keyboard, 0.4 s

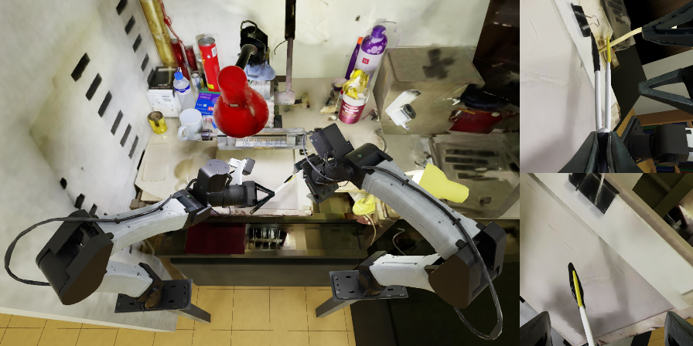R 110 669 387, -38 88 30, 49 46 -74, 72. L 12 688 363, 89 38 23, 44 -82 -35, 9. Camera 855, -2 85 53, 100 2 0

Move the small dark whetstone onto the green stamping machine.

R> d44 f17 w20 k4 e5 l3 x1 L> a8 r2 w1 i3 e3 j2 x9
